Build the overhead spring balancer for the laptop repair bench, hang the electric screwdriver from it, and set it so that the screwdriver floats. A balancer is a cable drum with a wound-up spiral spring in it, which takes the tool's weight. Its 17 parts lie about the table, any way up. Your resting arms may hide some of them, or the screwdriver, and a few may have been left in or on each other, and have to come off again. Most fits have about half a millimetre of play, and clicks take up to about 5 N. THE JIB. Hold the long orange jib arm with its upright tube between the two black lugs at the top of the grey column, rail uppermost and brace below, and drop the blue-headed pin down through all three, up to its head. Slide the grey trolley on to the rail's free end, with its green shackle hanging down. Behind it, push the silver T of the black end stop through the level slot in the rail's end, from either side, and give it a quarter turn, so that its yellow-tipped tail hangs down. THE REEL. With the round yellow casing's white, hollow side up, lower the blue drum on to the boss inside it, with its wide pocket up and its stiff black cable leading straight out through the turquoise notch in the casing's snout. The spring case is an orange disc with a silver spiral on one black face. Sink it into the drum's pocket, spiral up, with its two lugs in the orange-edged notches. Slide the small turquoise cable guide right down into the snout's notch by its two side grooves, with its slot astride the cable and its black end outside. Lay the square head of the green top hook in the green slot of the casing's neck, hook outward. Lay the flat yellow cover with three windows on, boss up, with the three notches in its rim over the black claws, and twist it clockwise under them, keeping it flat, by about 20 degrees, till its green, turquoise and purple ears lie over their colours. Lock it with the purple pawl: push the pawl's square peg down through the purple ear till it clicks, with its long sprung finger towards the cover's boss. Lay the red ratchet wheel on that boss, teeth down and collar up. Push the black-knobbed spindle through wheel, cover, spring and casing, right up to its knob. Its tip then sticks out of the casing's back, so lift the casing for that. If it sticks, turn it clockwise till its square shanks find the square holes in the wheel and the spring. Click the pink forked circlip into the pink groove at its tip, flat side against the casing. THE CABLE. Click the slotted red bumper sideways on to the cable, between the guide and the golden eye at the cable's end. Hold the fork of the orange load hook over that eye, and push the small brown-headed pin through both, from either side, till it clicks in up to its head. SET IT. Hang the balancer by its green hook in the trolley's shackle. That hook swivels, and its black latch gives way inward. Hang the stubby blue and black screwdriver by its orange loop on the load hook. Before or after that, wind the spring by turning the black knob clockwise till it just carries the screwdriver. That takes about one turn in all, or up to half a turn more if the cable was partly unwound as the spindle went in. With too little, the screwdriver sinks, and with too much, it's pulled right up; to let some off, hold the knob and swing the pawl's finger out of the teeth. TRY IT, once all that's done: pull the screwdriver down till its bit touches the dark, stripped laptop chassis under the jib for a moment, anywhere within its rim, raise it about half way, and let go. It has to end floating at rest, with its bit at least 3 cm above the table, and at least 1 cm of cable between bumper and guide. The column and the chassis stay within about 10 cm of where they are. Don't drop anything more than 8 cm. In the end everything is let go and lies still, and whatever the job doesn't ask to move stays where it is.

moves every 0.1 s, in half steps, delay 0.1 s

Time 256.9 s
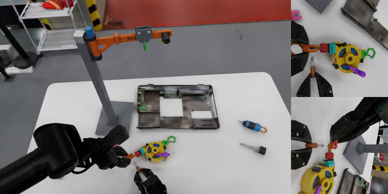C555 R483705304457554572586500551011e591647232 L472701316541589521548499412017e389620253

R496498502498504502490
R498500502 L502502498
R496500502 L502502500
R496500502498502502490 L500504500
L500504500
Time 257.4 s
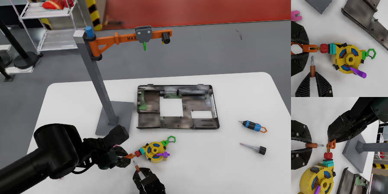C555 R482704305458555573587501549011e589648232 L472701316540589521548499412017e389620253

L502506498
L502504498
hold
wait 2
R500500502 L500506500
R498500504 L500510500502500502490
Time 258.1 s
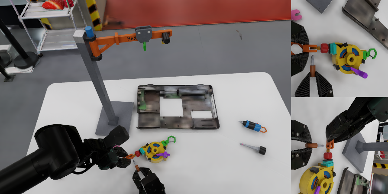C555 R482704305458555572587502549011e589648232 L472702316541589521548499412017e389620253

R496500506502502500490 L500512498
R496500508 L500510498
R498500504 L498506498
hold
hold
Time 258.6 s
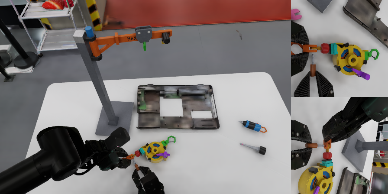C555 R482704306459555573588502548011e588649232 L472704316540589522548500412017e390621253

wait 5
R498502502
R496502504
R496500504
R496498504
R498500504498498504490
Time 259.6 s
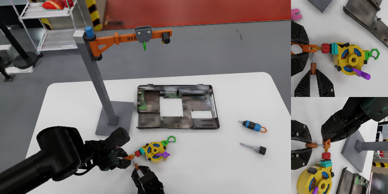C555 R481704307459554573588502548012e587649232 L472704316540589522548500412017e389621253

R498502506496498508490
R500502506496500508490
R498500504496502508490
R498500504498502502490
R500500506502500496490
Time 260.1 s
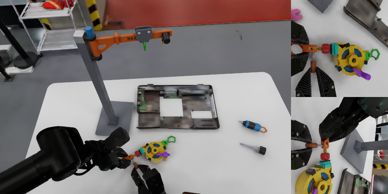C555 R480704308456554572587508548012e588649233 L471704316539589522548500412017e389621253

R498498506506500490490
R498498506507500488490
R494500506507500488490
R494500506507500486490
R494500504502500496490
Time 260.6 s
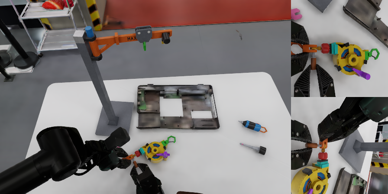C555 R480704309461554574588497548012e585649234 L472704316540589522548500412017e389621253

R496500506498500506490
R498500504496500508490
R498500504494500510490
R500500502496500506490
hold
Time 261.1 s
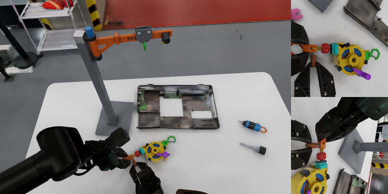C555 R479704311459554573587501548012e585649235 L472704316539589522548500412017e389621253

hold
hold
R500498502 L504500498
R498498506 L504500498498502500490
R496496508506500492490 L506500494
R496494510511500484490 L506500494
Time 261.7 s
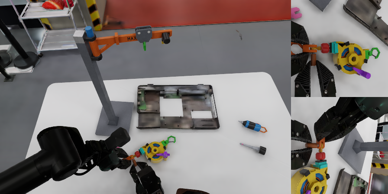C555 R479704311459554573588500548012e585649235 L472704316540589521548500412017e390621253

R494492510513500481490 L506502490498502498490
R494490510513500481490 L509502488
R494490508506500496490 L509504484496502498490
R494490510497500512490 L511504482494502498490
R496490510491500526490 L513504481494502498490
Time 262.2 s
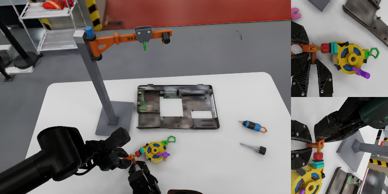C555 R479704312465554577587488548012e582650237 L472704316540589522548500412017e390621253

R498488510486502533490 L515502481496502498490
R500488510486502533490 L517502481496504496490
R498488510487500531490 L515502481494504496490
R498490508500500506490 L515504481494504498490
R500488510513502483490 L517504481496502498490
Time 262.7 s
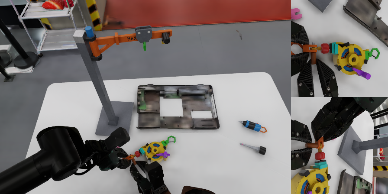C555 R479704312453553570587514548012e587649234 L472704316540589521548500412017e390621253

R496488510511502486490 L515504481
R494488510 L513502481494504496490
R496488510 L513502481494504496490
R496488510 L513502481
R496488510 L513502481
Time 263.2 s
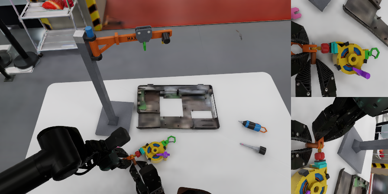C555 R479704312457554572588506548012e585649235 L472704316540589521548499412017e390621253

R496488510 L513502481
R496488510 L513502481
R496488510 L513502481
R496488510 L513502481
R496488510 L513502481
R496488510 L513502481
R496488510 L513502481
R496488510 L513502481
R498492506 L511502486496502498490
R498494504502500500490 L506502492498502500490
R500498502 L504502496
R500500500500500500490 L500500500500500500490
R500498500500500500514 L500500498
R498498500500500500509
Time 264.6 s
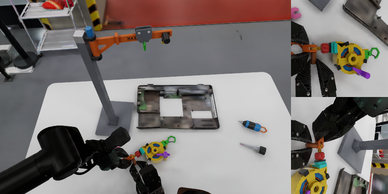C555 R479705312457554573588505548012e585649235 L472704316540589521547499412017e390621253

R498498500500500500506
hold
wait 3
R500494498
R504492492
R517482481498502502505 L500502500500500500514
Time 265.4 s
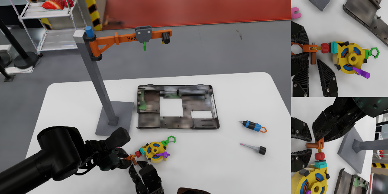C555 R479704311457554572588505548019e586649235 L472704316540589521548500412017e390621253

R525474471496504502505 L500502500500500500511
R537478476492510506522 L498496500500500500510
R543482484488516509519 L498492500
R552482492483522511521 L490472500
R556478495481526511512 L482456501
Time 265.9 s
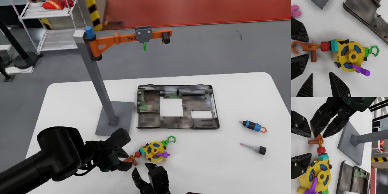C555 R486697307460556573591514539039e592647231 L472704314541589520547498412027e389620252

R562474497481528513507 L458456502500490502507
R562474495481528515500 L438464497498482504507
R558486497485526513500 L426482493496480506511
R550494498487522511500 L426496491494478506508
R546500496486520509500 L424502490492476506505
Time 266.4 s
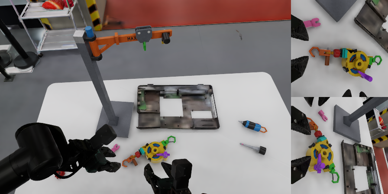C555 R500690307470562572594531513048e598645224 L460696312536591521557497418036e383615248

R548502502488520509500 L424502490494476506500
R548506502488520509500 L422504492496476508500
R552512502488522509500 L422504490494476506500
R532508502494512506500 L452502496496486504500
R532510500492512506500 L450502498498486504500
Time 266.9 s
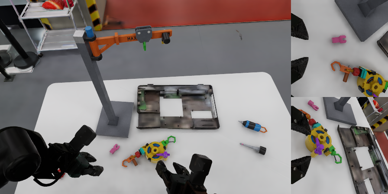C555 R510690308476567570591540493048e601643220 L443697308527594522572495431039e377610240

R542508502490518510500 L438502491496480504500
R552508504490520510500 L418504490496476508500
R532510500494512504500 L452502496498486504500
R532508500494512506500 L452502496498486504500
R540508502490518510500 L436502491496478506500
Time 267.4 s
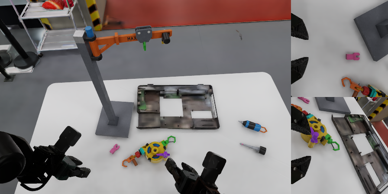C555 R519690309480570569586546478048e604641217 L430698306521595522582495442039e374605235

R552508504488520509500 L418504490496474508500
R532508502494512506500 L452502496498486504500
R534508502494512506500 L450502494498486504500
R542510500490516510500 L436502491498480504500
R552506504490520510500 L416502490498476508500
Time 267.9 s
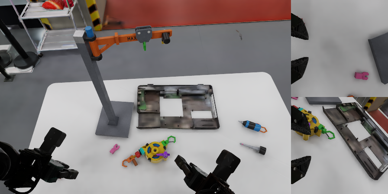C555 R528691310483574566577551463048e606639214 L416698303515596522590496457039e371599231

R532506502494512506500 L450502494498486506500
R540508502492516510500 L452502492498486504500
R560510505487524515500 L438502489498480504500
R548506504492516508500 L444502491498484506500
R548506502490518510500 L480502497498494504500
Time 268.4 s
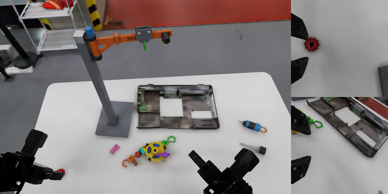C555 R539692312486577562564555446048e609636212 L402699301507597522596499472039e369593227

R562510505485526517500
R580508510485530517500 L498498504
R580510508483528517500 L496496506
R550508504490516510500 L496498506
R552508506492518510500 L496498504
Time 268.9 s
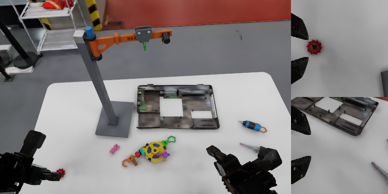C555 R553693314486582555542555428048e613631209 L401699300506598521596500473039e369593227

R564512505485524517500
R554508505490516510500
R554504507490516508500
R562510505483524515500
R552506506490518510500
